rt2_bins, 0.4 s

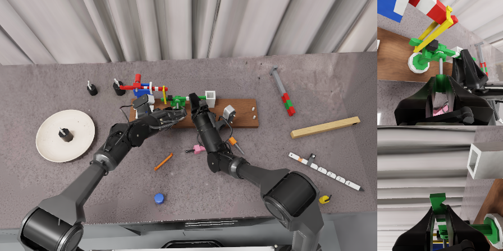R 469 -19 121, 95 32 2, 1 3 -100, 15. L 407 39 122, 58 -50 -64, -2 -80 60, 15. Camera 2 9 852, 45 -1 -89, -3 -100 0

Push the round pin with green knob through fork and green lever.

0 128 128 128 128 128 128 255 128 128 128 128 128 128 255
